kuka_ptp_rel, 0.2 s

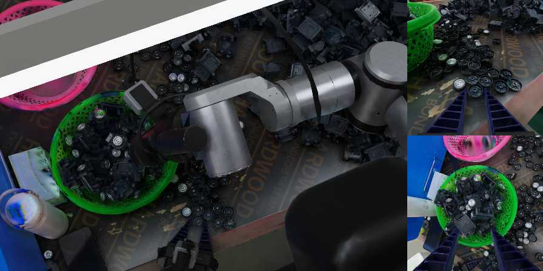R joints -81 -22 61 -99 -52 78 -16, 394 132 215, 39 37 -84, 32 -91 -25, 54. L joints 10 45 -55 -99 -118 25 -47, 242 95 10, 75 -56 -35, -60 -80 0, 31. Camera 100 142 1211, 25 -11 -96, -41 -91 0

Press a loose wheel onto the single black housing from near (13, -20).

R: PTP_REL {A1 1.47, A2 -2.93, A3 -1.10, A4 -3.82, A5 -1.16, A6 3.75, A7 4.94}
R: GRIP(54.3)
L: PTP_REL {A1 0.07, A2 -0.10, A3 0.04, A4 -0.03, A5 0.02, A6 -0.08, A7 0.11}
L: GRIP(27.0)
